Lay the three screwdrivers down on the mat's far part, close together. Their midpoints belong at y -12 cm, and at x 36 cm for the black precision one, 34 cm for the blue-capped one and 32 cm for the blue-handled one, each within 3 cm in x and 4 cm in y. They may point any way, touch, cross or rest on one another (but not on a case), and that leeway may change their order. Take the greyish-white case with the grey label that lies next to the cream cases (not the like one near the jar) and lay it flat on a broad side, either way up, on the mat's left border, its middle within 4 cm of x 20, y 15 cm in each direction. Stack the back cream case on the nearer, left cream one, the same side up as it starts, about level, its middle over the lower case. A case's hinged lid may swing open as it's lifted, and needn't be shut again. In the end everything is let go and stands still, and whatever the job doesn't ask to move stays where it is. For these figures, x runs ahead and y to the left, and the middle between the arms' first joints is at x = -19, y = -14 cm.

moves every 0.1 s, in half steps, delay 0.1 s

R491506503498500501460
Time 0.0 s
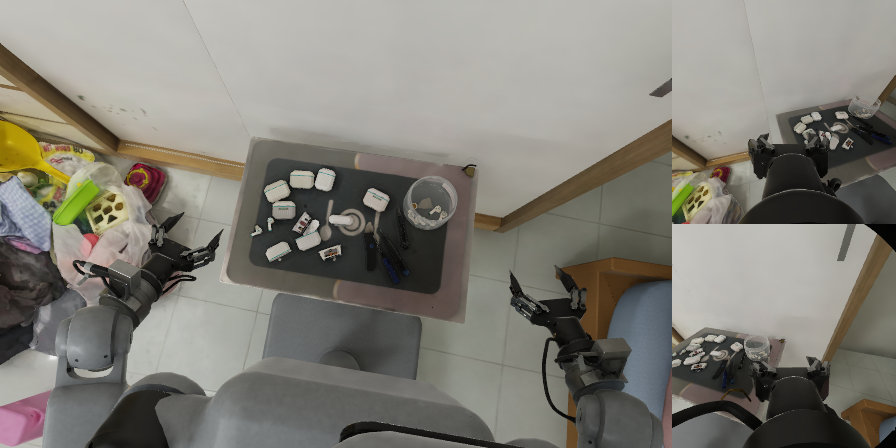C578 R595705273493557582599497510088e576655126 L432710298531559574592501460088e411661153

R481512507496500499460
R459522515491498499460
R442532521487498500466e551506522
R423540528481498500478e573522544
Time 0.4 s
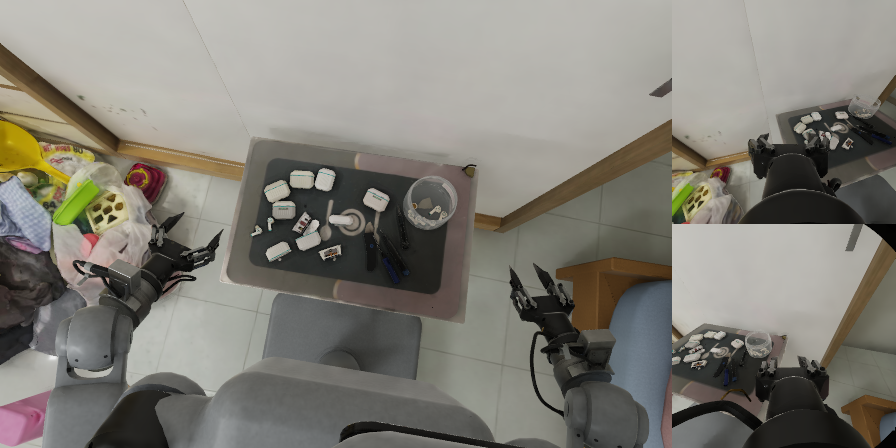C578 R589710276494563578600498509036e584656131 L432710298531559574592501460088e411661153

R410550528474496499489
R402546535471496498500
R401556527464494496500e735450721
R402566523457494494500e676492758
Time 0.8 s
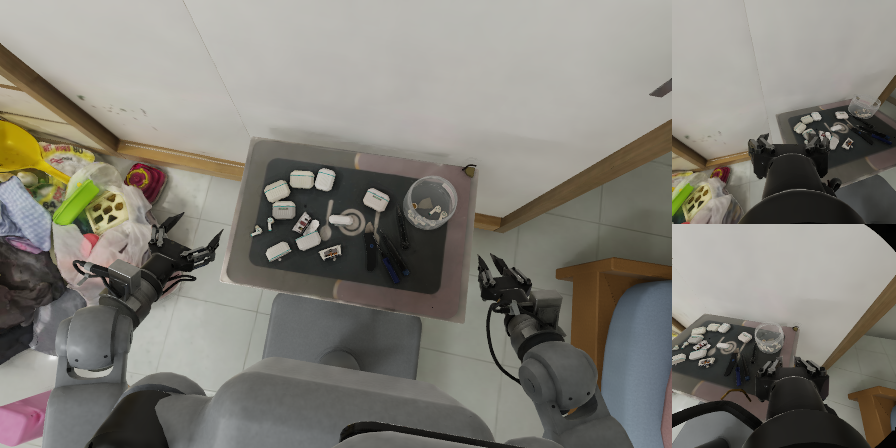C578 R571719283493576565600501510025e610656152 L432710298531559574592501460088e411661153

R410572522454494491500e611526772
R420578525454494489500e558538766
R419582529453496487500e515550760
R424582532459494487500e484554731
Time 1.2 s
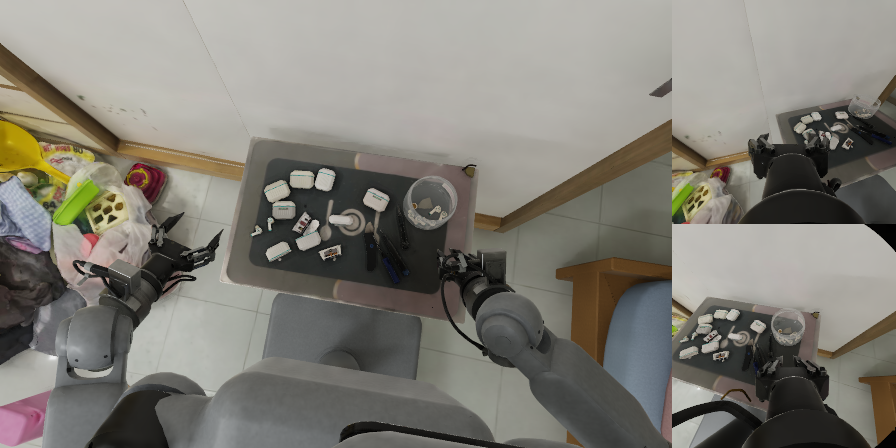C578 R555731286492589544599504510025e625662191 L432710298531559574592501460088e411661153

R427576535466494487500e462552695
R450556533480496490500e462534624
R468544522488498496500
R483532511493500498500
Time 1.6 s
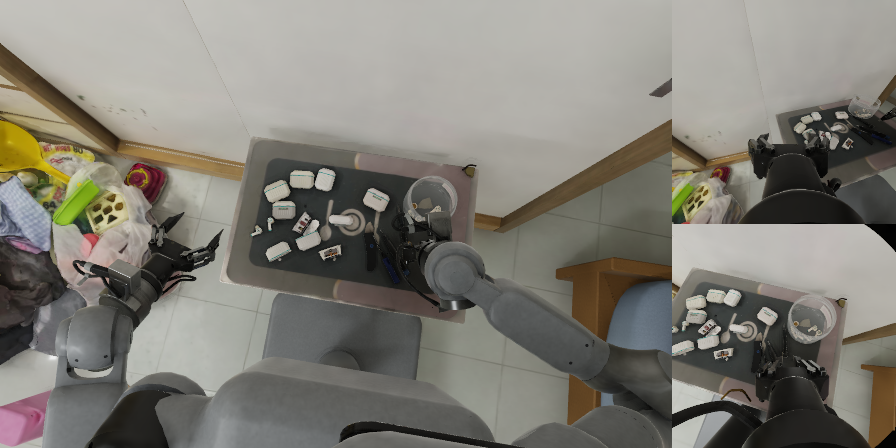C578 R542744291496596527599500513025e621669219 L432710298531559574592501460088e411661153

R488522507496500499500e496492536
R495512504e504484528
R503504503
hold
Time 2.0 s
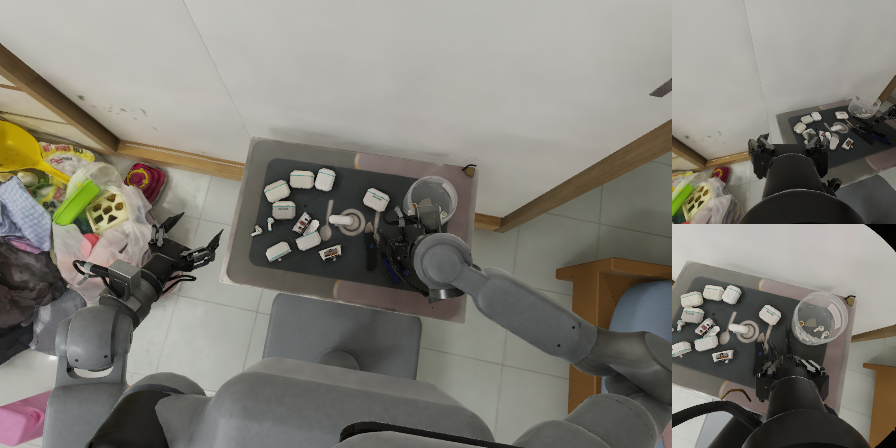C578 R541746292496597526599501513025e619670224 L432710298531559574592501460088e411661153

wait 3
R500512513
R500522523
R500534523500498500500e498488529
R500542519e501482532
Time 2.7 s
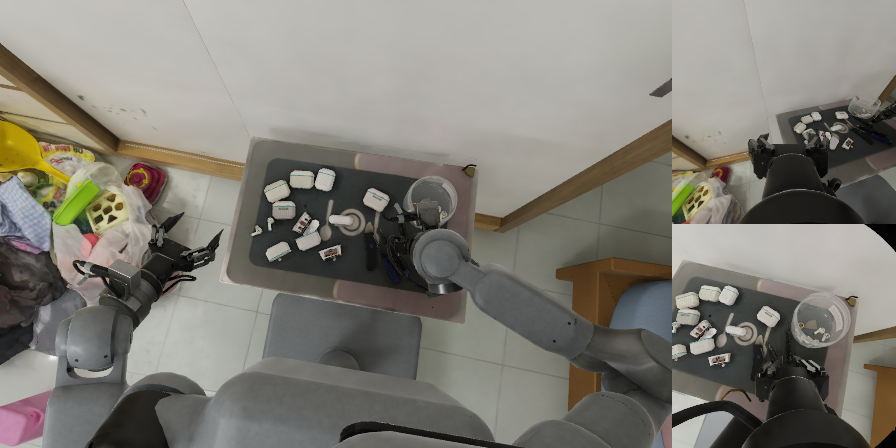C578 R540749295496597526599501513025e618670225 L432710298531559574592501460088e411661153

R505534513
R503522508
R497510503e502488516
Re504486516
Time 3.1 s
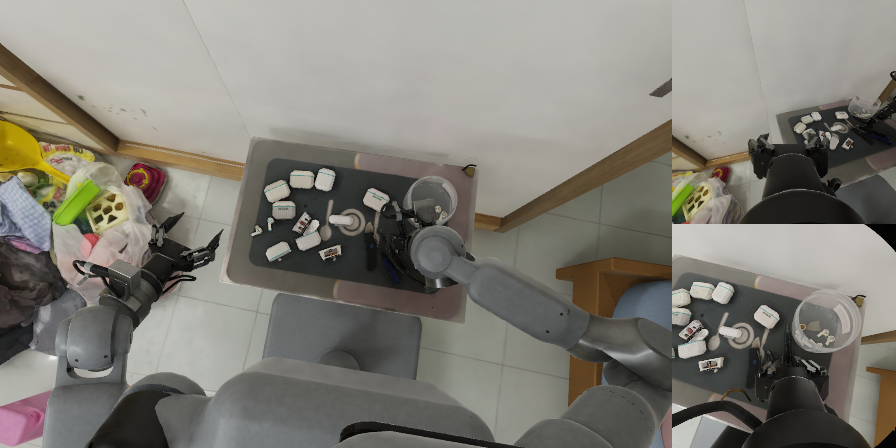C578 R540755297496597526599501514025e619668229 L432710298531559574592501460088e411661153

hold
hold
hold
hold
R500500500500500500475
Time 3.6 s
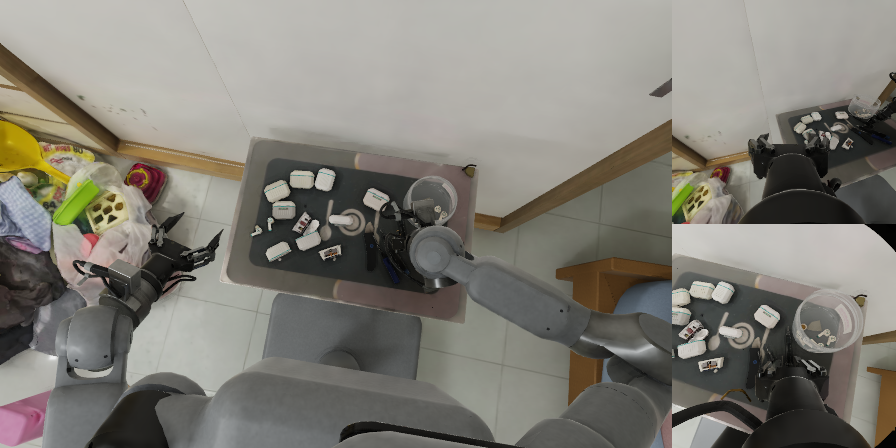C578 R540755297496597526599501514025e619666231 L432710298531559574592501460088e411661153

R500500500500500500475
R500500500500500500486
R500500500500500500488
R500500500500500500488
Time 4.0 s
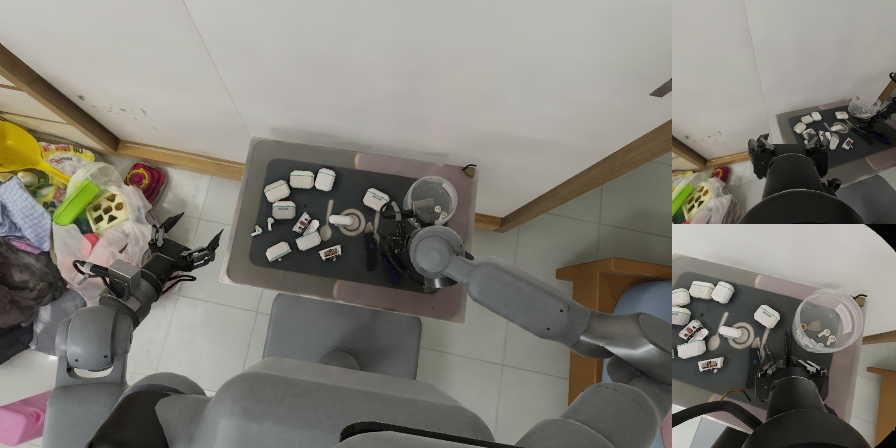C578 R540756297496597526599500514013e619666231 L432710298531559574592501460088e411661153

R500500500500500500488
R497482497
R495464493
R471438515502484499490e502466542
R452424537502472499490e495454570
R441448562504458499490
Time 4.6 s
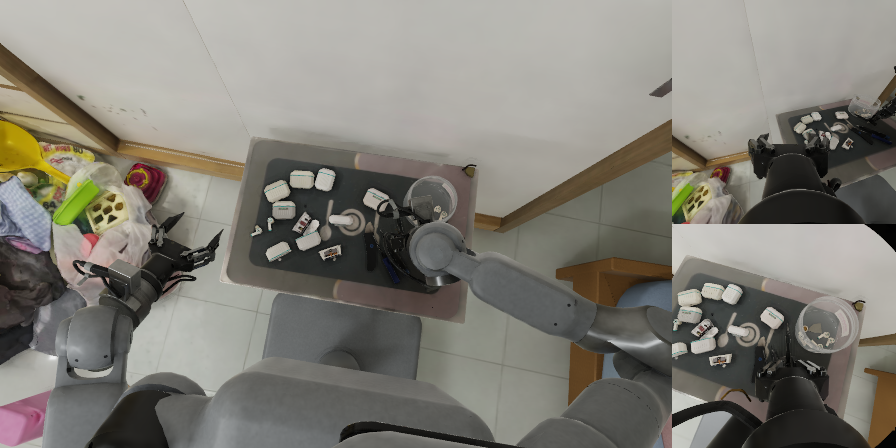C578 R536745299494597524597500523013e618658240 L432710298531559574592501460088e411661153

R443482572504448499490
R464498577504448494490e462336637
R480498581506448494490
R491498582504448494490
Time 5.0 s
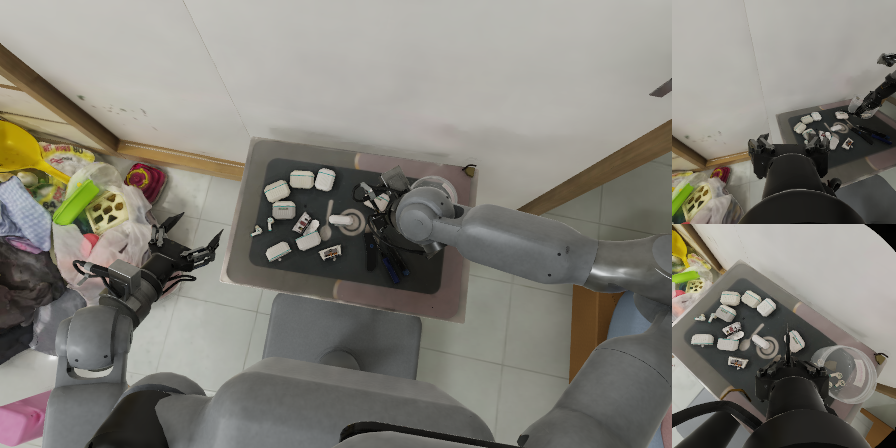C578 R524743312484596522581500559013e611635262 L432710298531559574592501460088e411661153

R499500579502448493490e435396568
R508498586504448494490e439420554
R515500588504450494490
R523504592504452494490
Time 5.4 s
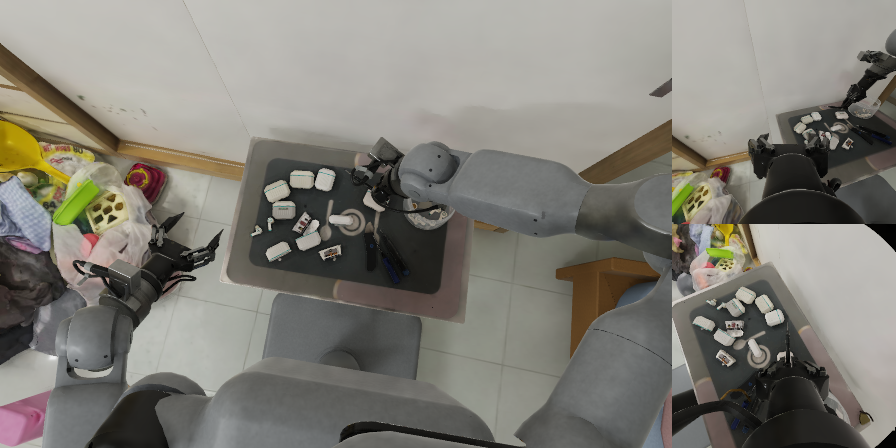C578 R523743327478596515551498586013e599618274 L432710298531559574592501460088e411661153

R520506597505454496490
R523524581503468497490e436496534
R519542563503478497490e446520528
R512548534501488497490
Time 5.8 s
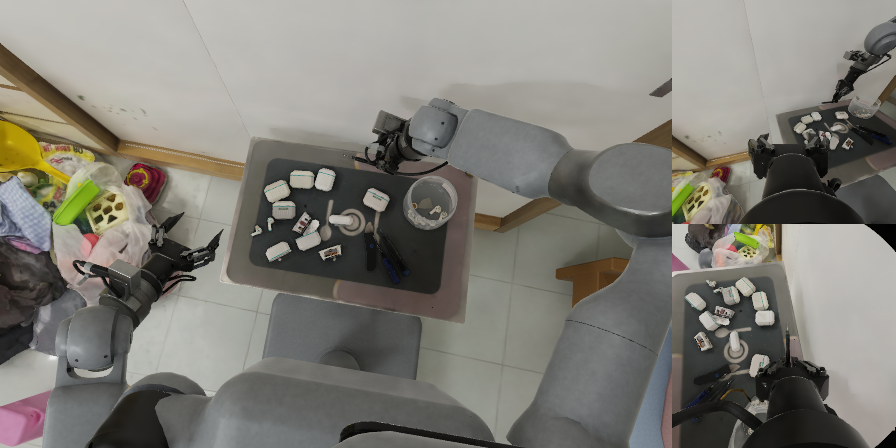C578 R526747343475596511525495597013e589616280 L432710298531559574592501460088e411661153

R507548512
R501536502
R497524499
R498512501
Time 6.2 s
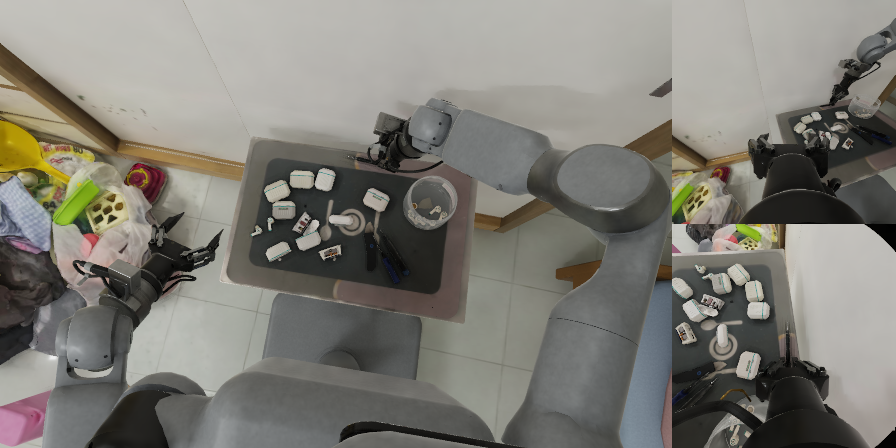C578 R527755345476596511525496597013e585621282 L432710298531559574592501460088e411661153

R498504501
hold
R497502499
R497502499
R497502499
R497502499
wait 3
R500500500500500500514
R500500500500500500510
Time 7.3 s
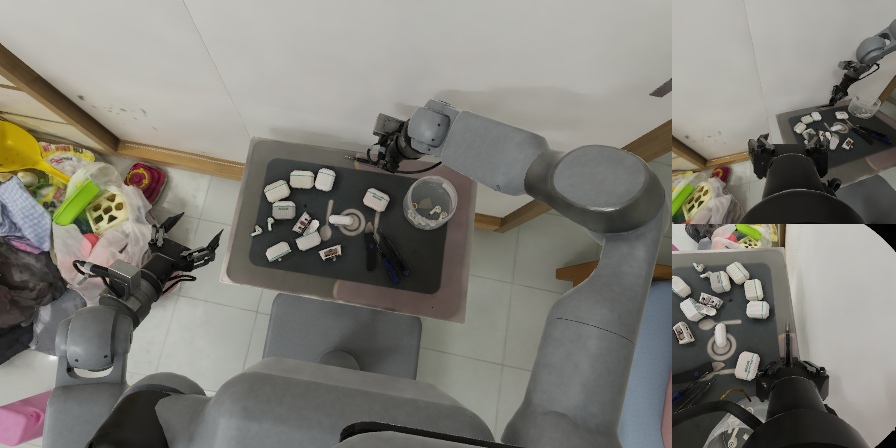C578 R527755345476596511525495597014e585622282 L432710298531559574592501460088e411661153

R500500500500500500507
hold
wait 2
R500482500
R499464498
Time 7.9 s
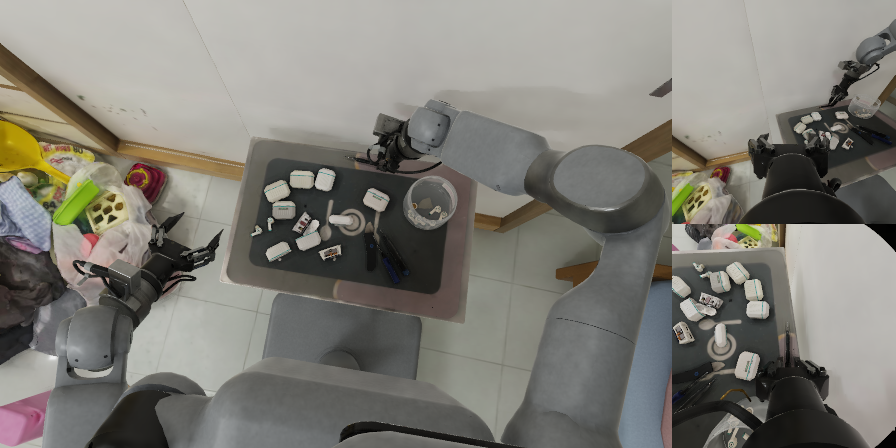C578 R527755344476596511524495597022e586620282 L432710298531559574592501460088e411661153

R495442474500508500500
R487428445500516500500
R474452403497524503500
R466482376498532505500
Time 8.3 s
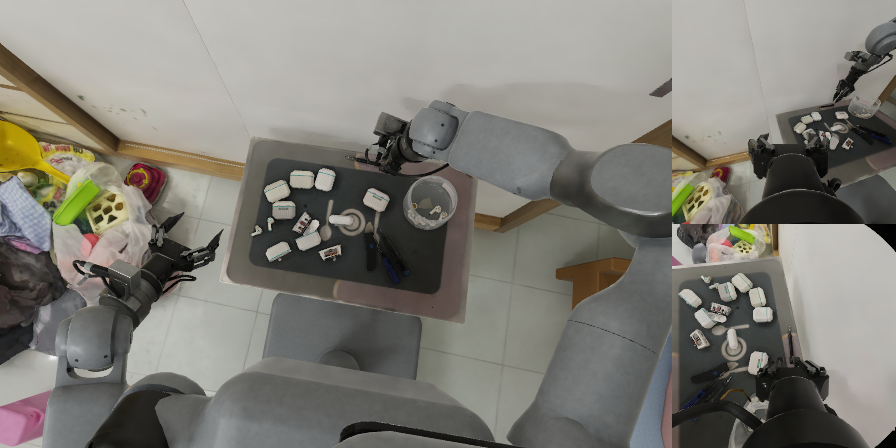C578 R526743337478596515537494593022e594615277 L432710298531559574592501460088e411661153

R478500357495540504500
R482498356493544505500
R508494363494546506500e563522450
R527494369494544506500e559506447
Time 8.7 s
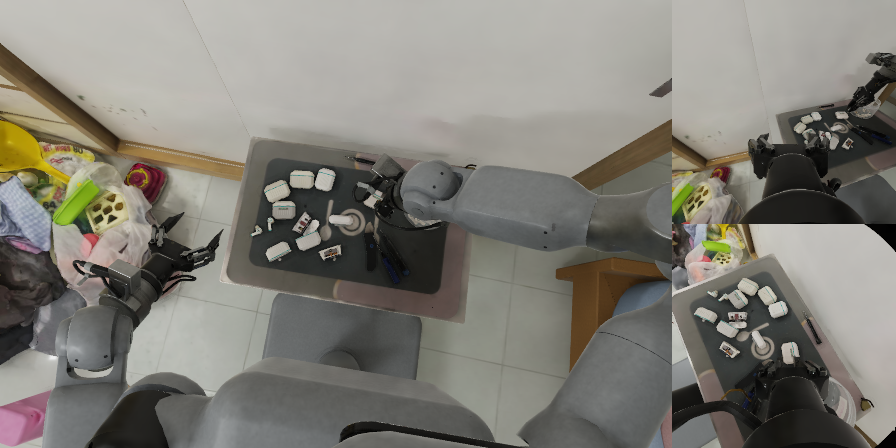C578 R525743310482596520567497574022e608619267 L432710298531559574592501460088e411661153

R547498383494538502500
R546500392497534503500
R533510409497526503500
R518518421494518502500e519508476
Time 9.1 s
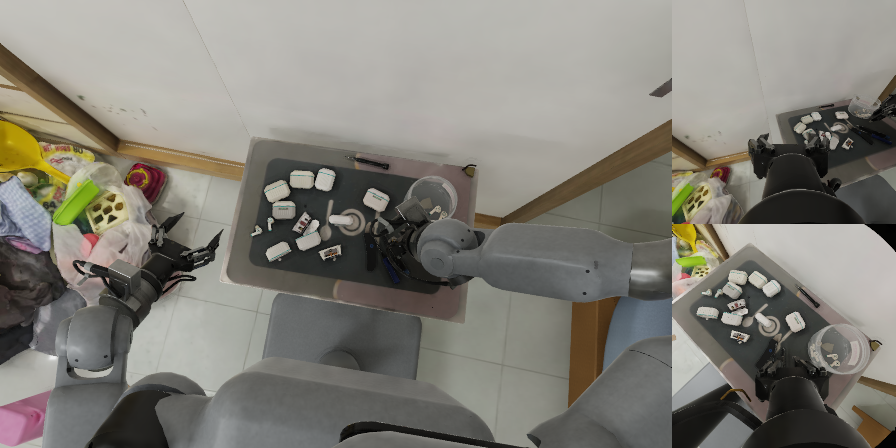C578 R535744290486596523584499555022e618621258 L432710298531559574592501460088e411661153

R509516448496510501500e504502494
R506514464498504501500
R503506486
R499502492
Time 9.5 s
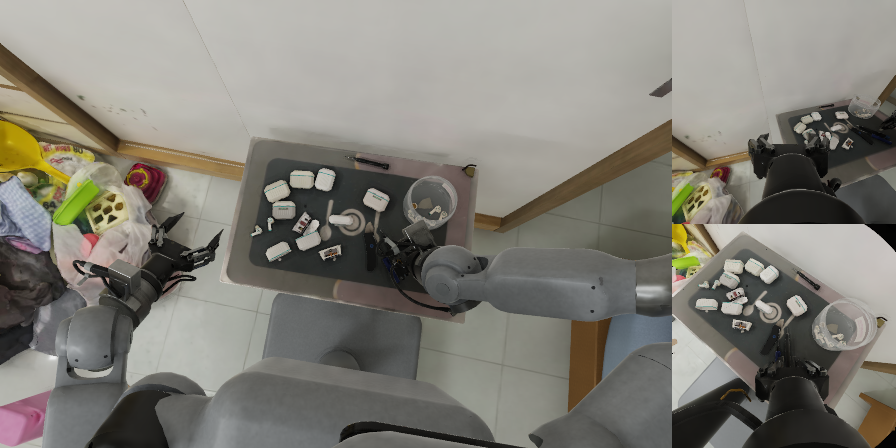C578 R537747283487597522586500550022e620623256 L432710298531559574592501460088e411661153

hold
hold
R495510508
R492522518
R491534522
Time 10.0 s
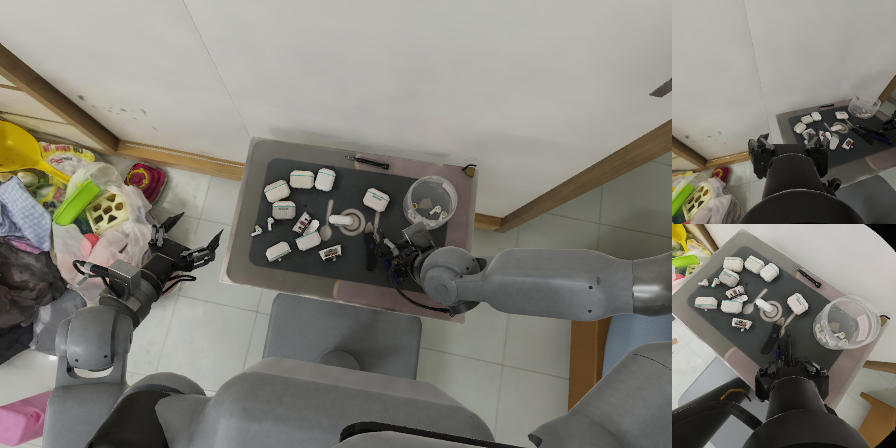C578 R536749284487597522586501550022e619624257 L432710298531559574592501460088e411661153

R492540520
R494532513
R497520510
R498508505
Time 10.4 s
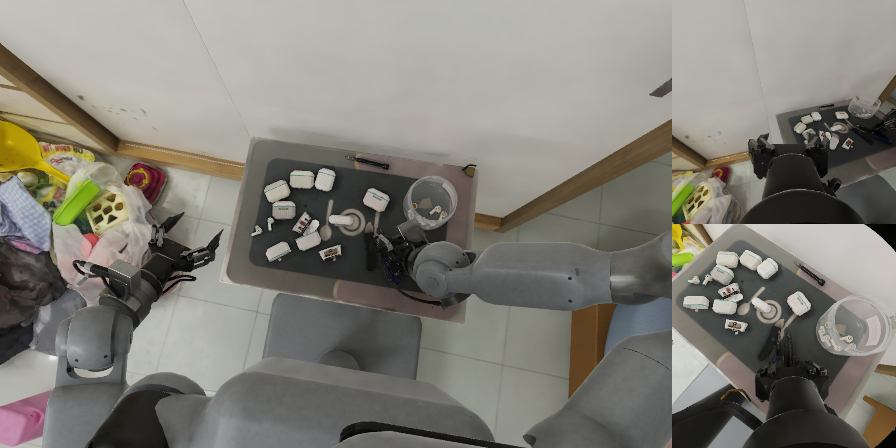C578 R535755287487597522586500550022e616628260 L432710298531559574592501460088e411661153

hold
hold
hold
R499500503500498500479
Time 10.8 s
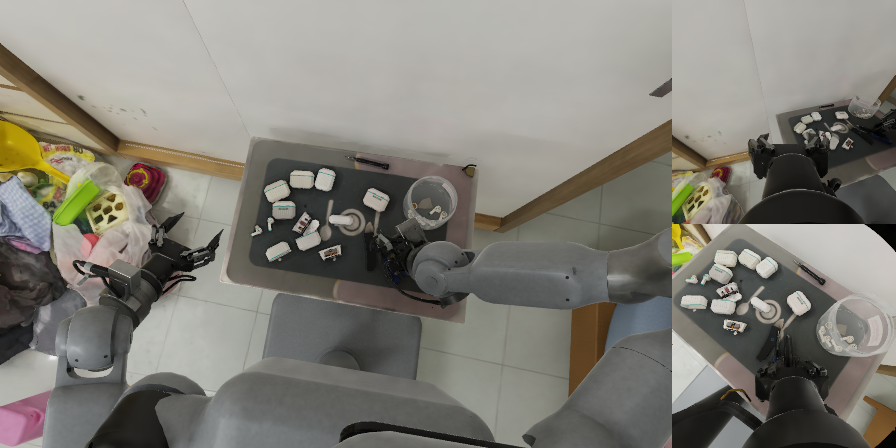C578 R535756287487597522587500550022e616628260 L432710298531559574592501460088e411661153

R499500503500498500479
R501498502500500500488
R500498500500500500488
R500498500500500500488
R501482502
R501464502
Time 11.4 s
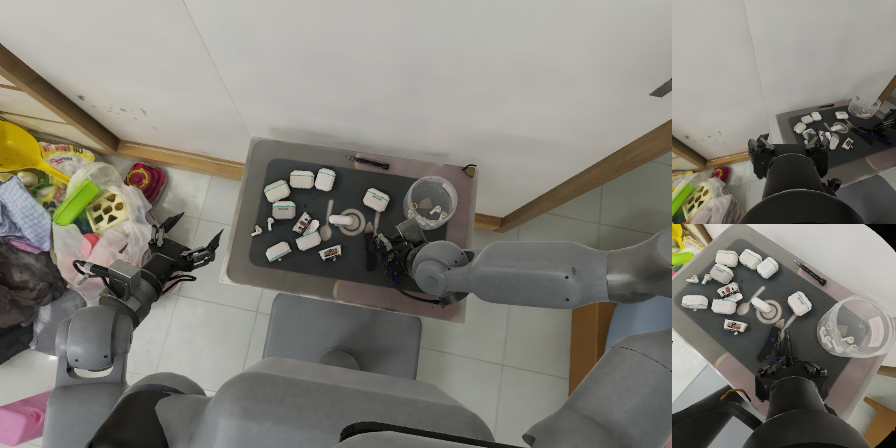C578 R535755287487597521586501551013e616627260 L432710298531559574592501460088e411661153

R484440527502490499490
R471426549500482500490
R450448586503468501490
R444480610503458501490
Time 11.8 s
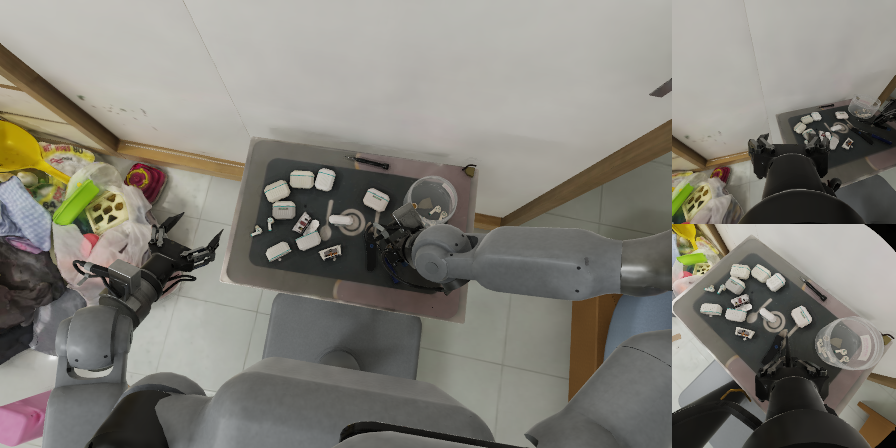C578 R528744295483597519578501563013e612619264 L432710298531559574592501460088e411661153

R456496620502454499490e424458566
R468498624504452499490e416452562
R490500625505454496490
R501500625503456497490
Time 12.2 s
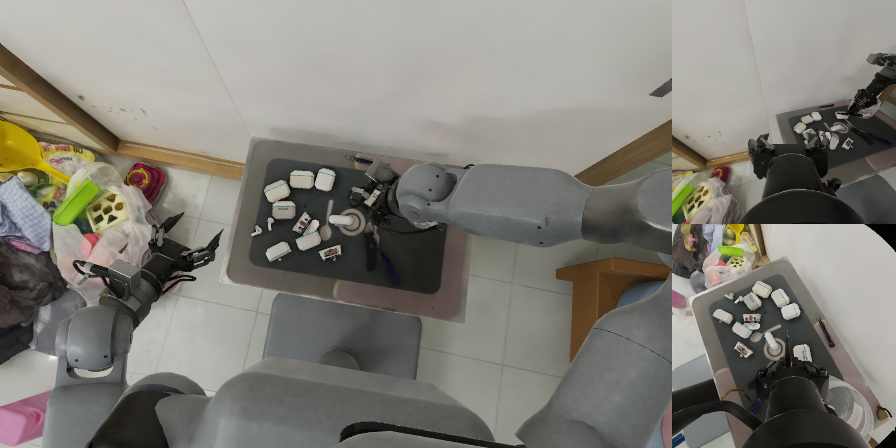C578 R518743317476596511549502587013e597613275 L432710298531559574592501460088e411661153

R507502621503464497490
R511506613503472497490e429500534
R513526583501480497490
R514544561501488497490
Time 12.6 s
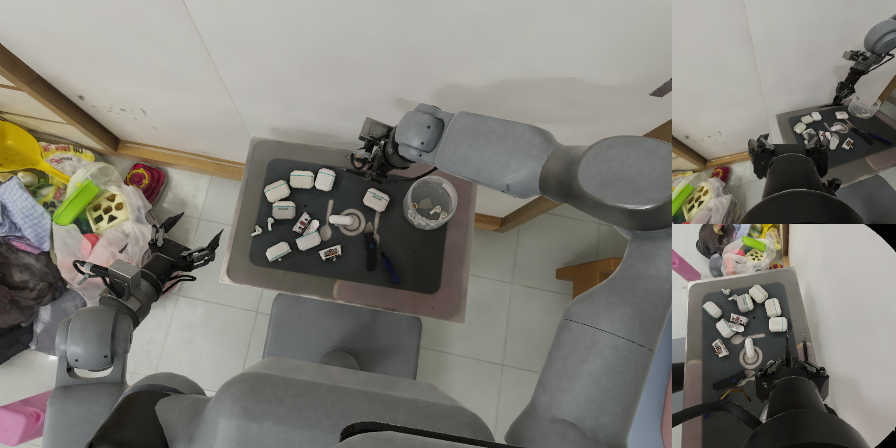C578 R518745337474596506527501596013e584613282 L432710298531559574592501460088e411661153

R511550530
R507544514
R506532504e506536498
R504524501e511532496
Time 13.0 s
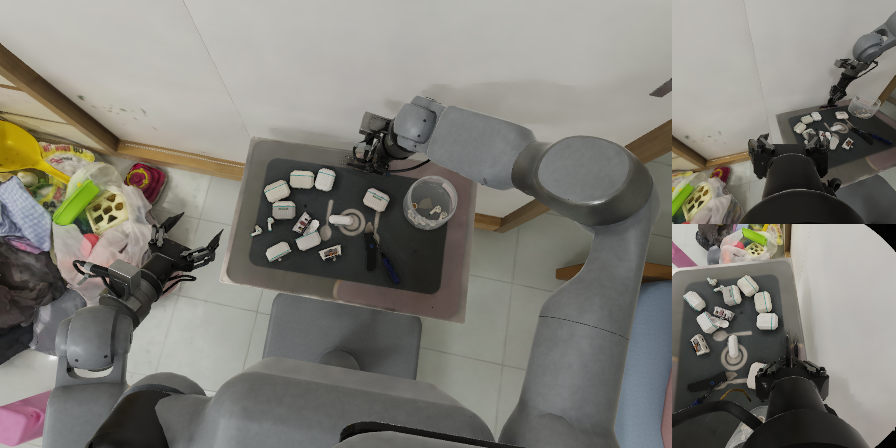C578 R519754341476597506524500597013e579619284 L432710298531559574592501460088e411661153

R501508502
hold
hold
hold
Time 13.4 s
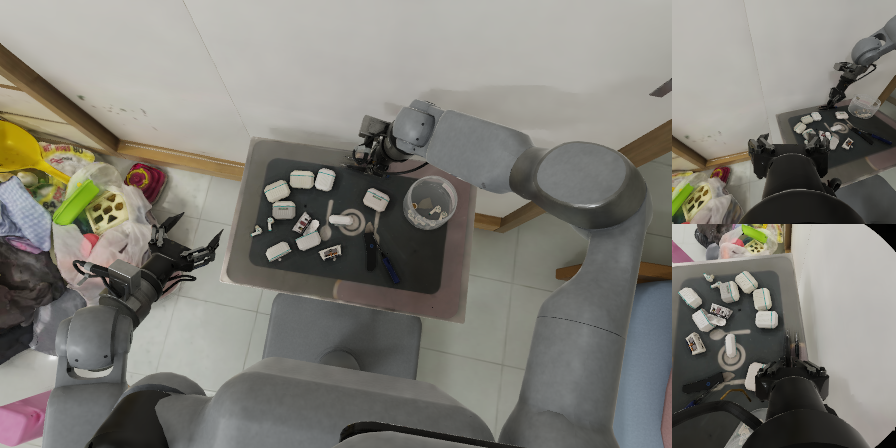C578 R519755341475597506524501597013e580622284 L432710298531559574592501460088e411661153

hold
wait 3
R500500500500500500514
R500500500500500500512
R500500500500500500510
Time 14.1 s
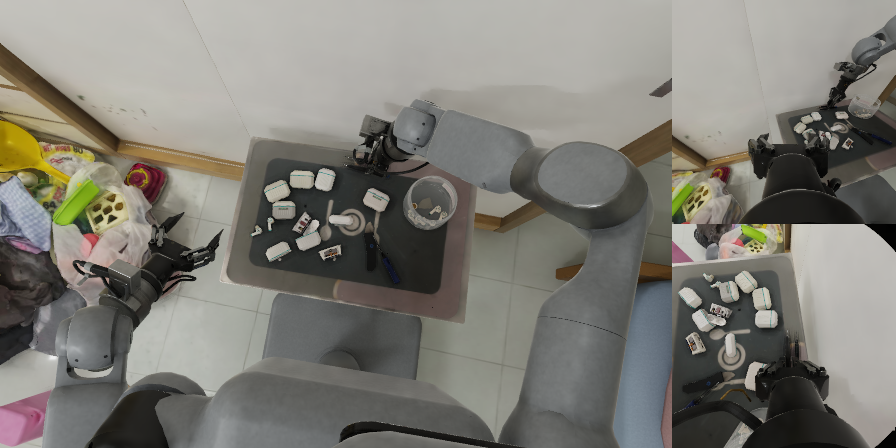C578 R519755341475597506525501597022e580622284 L432710298531559574592501460088e411661153

hold
hold
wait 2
R500482500
R500464500
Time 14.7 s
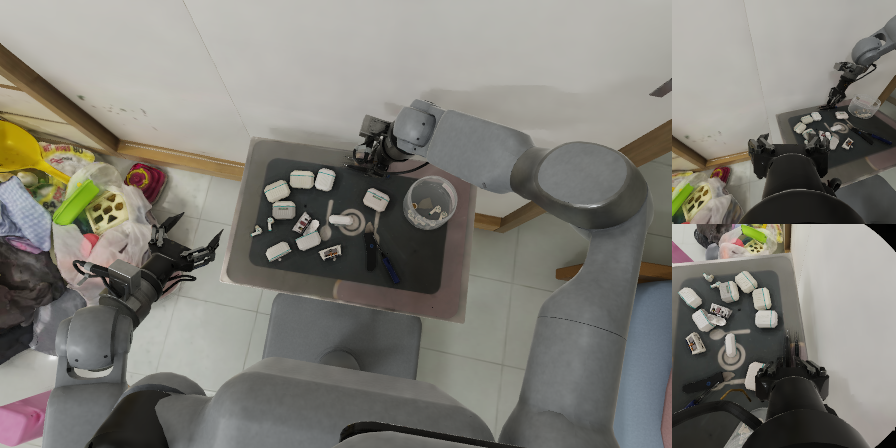C578 R520755341475597505525501597024e582620283 L432710298531559574592501460088e411661153

R502440471503508501500
R508430440501516502500
R511456396498528501500
R510484373498538501500
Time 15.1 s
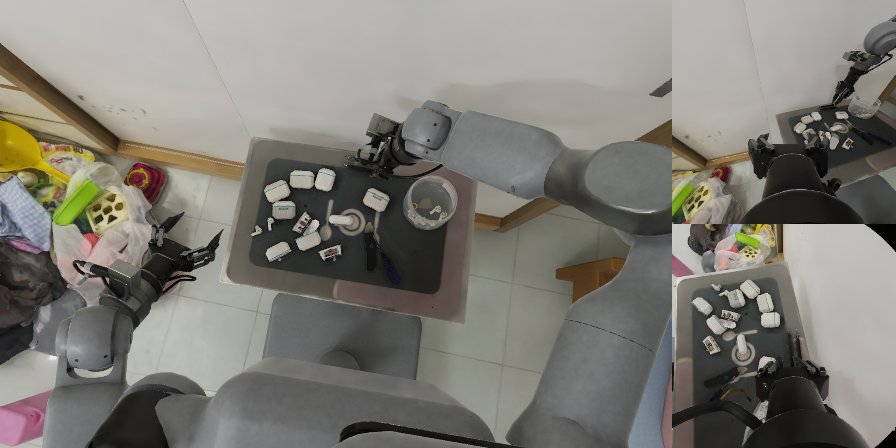C578 R523743333477597512539498592024e594615277 L432710298531559574592501460088e411661153

R510500352495542504500
R510498356497546503500
R510498358496548501500e561520450
R508498357497546503500e545514458
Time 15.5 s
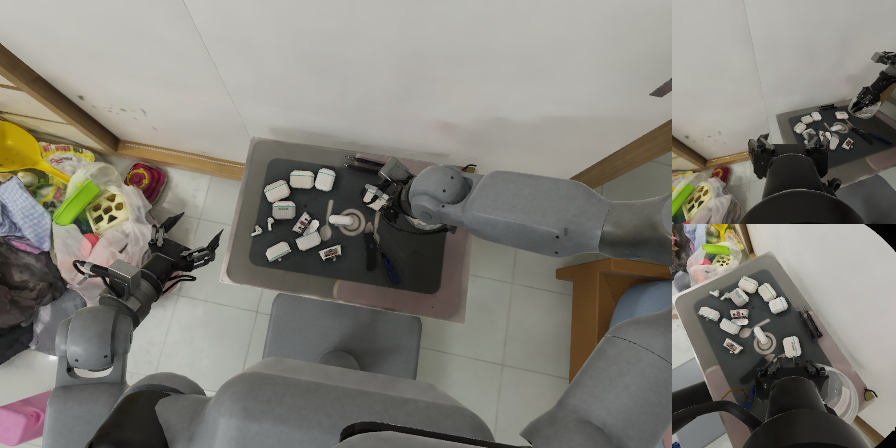C578 R528742307482597519570499571024e610619266 L432710298531559574592501460088e411661153

R516502367498542501500
R516506369496538501500
R510512392496526501500
R508520410496518501500
